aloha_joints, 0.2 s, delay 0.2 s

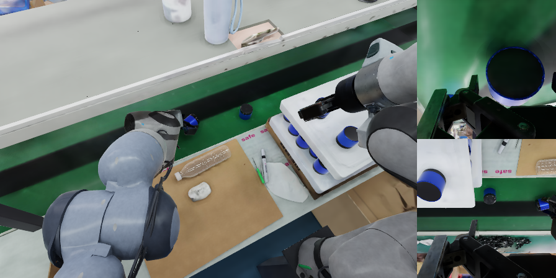R joints -2 -62 -9 -159 -6 125 -7, 346 -366 385, 45 0 -89, -2 100 -1, 88. L joints -29 55 1 -80 -79 150 108, 691 -135 18, 24 -67 -70, 94 34 -1, 88. Camera 138 40 852, 45 -22 -87, -43 -90 0
[-0.513, 0.967, 0.016, -1.403, -1.386, 2.621, 1.884, 1.00, -0.027, -1.088, -0.159, -2.780, -0.097, 2.178, -0.119, 1.00]

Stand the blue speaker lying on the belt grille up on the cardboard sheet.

[-0.529, 0.970, 0.021, -1.401, -1.381, 2.648, 1.871, 1.00, -0.027, -1.088, -0.159, -2.780, -0.097, 2.178, -0.119, 1.00]
